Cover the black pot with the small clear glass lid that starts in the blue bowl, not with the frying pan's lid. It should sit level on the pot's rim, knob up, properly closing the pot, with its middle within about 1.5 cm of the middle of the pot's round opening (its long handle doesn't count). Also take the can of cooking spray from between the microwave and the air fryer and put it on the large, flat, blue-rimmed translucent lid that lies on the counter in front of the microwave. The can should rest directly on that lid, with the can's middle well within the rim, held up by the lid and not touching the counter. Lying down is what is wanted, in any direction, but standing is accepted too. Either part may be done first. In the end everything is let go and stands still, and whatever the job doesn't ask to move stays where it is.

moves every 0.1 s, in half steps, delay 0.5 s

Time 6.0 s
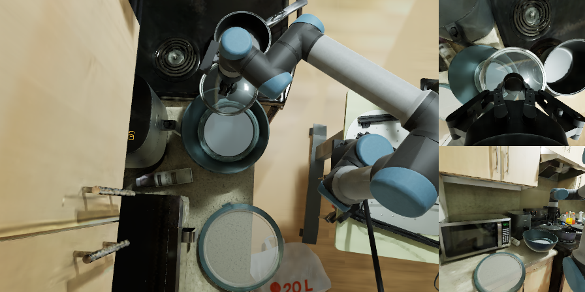C581 R503780342496600499537502593042

R504506514
R497504499
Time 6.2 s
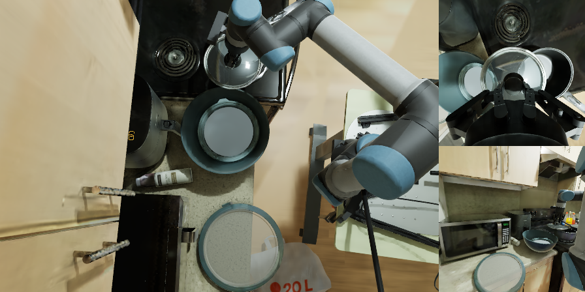C581 R508781364493600501534502594042

R499506498
R499506498
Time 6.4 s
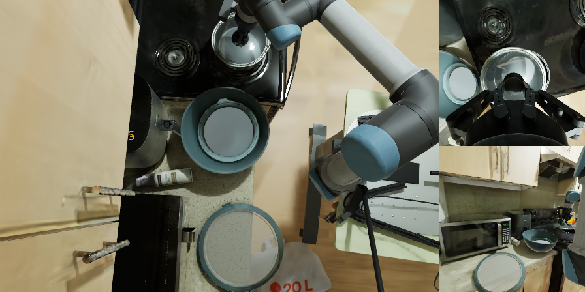C581 R514782380491600502532501595042

R499504498
hold
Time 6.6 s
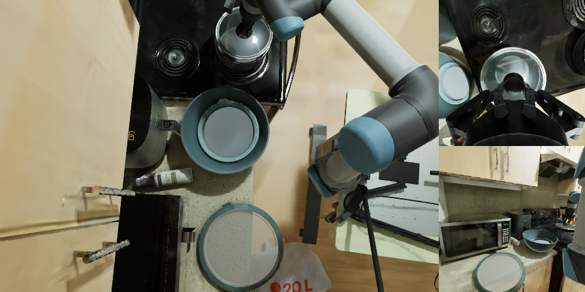C581 R516782385491600502532501595042

hold
hold
R500512500
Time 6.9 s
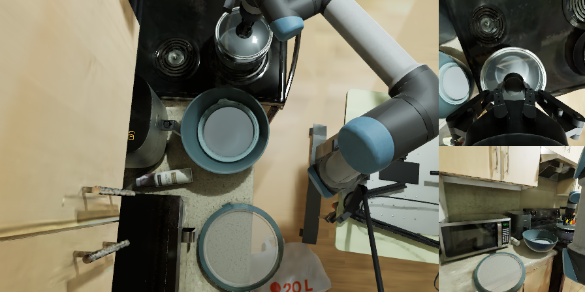C581 R516782385491600502532501595042

R500524500
R499532498
